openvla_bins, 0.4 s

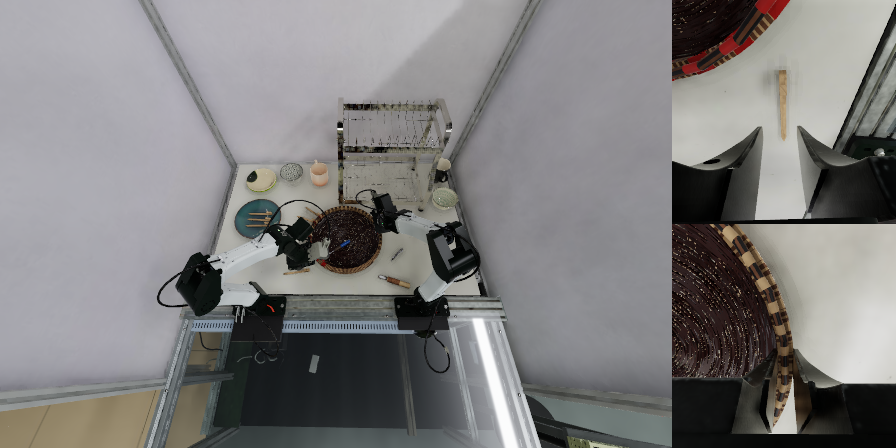R 187 19 1063, -9 -3 100, 98 -20 8, 14. L -144 159 955, 29 46 84, 14 85 -51, 32. Camera 979, -2 -50 -87

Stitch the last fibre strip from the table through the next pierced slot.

128 128 128 128 128 128 0 129 136 139 128 128 128 93
